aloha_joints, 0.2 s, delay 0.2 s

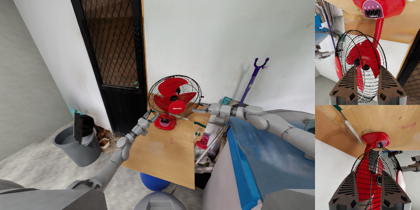R joints -53 -68 -20 -81 -129 -3 -42, 556 -304 314, 73 64 -24, -68 70 -21, 98. L joints 58 12 16 -61 148 34 40, 541 50 272, 73 -60 33, 65 76 -5, 89. Base. Camera -109 25 676, 89 0 -46, 0 -100 0
[1.017, 0.215, 0.277, -1.057, 2.591, 0.599, 0.694, 0.74, -0.917, -1.182, -0.357, -1.422, -2.259, -0.045, -0.730, 0.82, 0.000, 0.000, 0.000]

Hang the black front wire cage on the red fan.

[1.010, 0.211, 0.277, -1.044, 2.590, 0.605, 0.719, 1.00, -0.906, -1.171, -0.365, -1.403, -2.263, -0.057, -0.763, 1.00, 0.000, 0.000, 0.000]
